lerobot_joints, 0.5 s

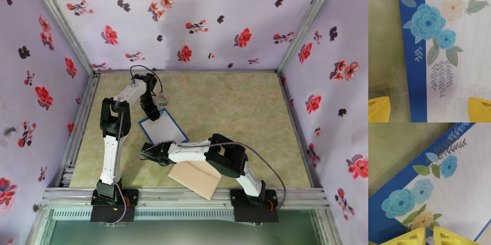R joints 72 122 82 -35 34 -28, 226 83 17, 59 2 -81, 81 8 59, 4. L joints -15 136 114 -73 6 42, 418 175 23, -11 -7 -99, -83 -55 12, 59. Camera -160 -8 937, 50 1 -86, 0 -100 -1
{"right_j1.pos": 71.8, "right_j2.pos": 122.1, "right_j3.pos": 82.0, "right_j4.pos": -35.3, "right_j5.pos": 33.7, "right_j6.pos": -28.1, "right_grip.pos": 4, "left_j1.pos": -15.1, "left_j2.pos": 135.6, "left_j3.pos": 113.7, "left_j4.pos": -73.0, "left_j5.pos": 5.6, "left_j6.pos": 41.5, "left_grip.pos": 64}

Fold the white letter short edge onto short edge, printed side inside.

{"right_j1.pos": 71.9, "right_j2.pos": 122.4, "right_j3.pos": 79.2, "right_j4.pos": -31.6, "right_j5.pos": 33.5, "right_j6.pos": -27.3, "right_grip.pos": 3, "left_j1.pos": -15.3, "left_j2.pos": 135.7, "left_j3.pos": 110.9, "left_j4.pos": -69.5, "left_j5.pos": 5.7, "left_j6.pos": 40.8, "left_grip.pos": 64}
